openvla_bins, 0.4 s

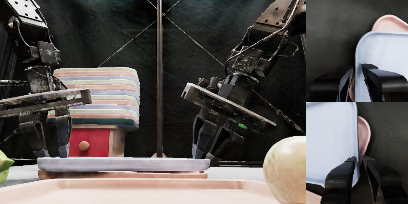R 79 96 328, -44 89 13, 90 43 11, 12. L -161 93 328, 22 98 -2, 93 -20 30, 12. Camera 36, 1 -97 26

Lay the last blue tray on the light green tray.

127 128 129 128 128 128 0 127 130 128 128 128 130 0
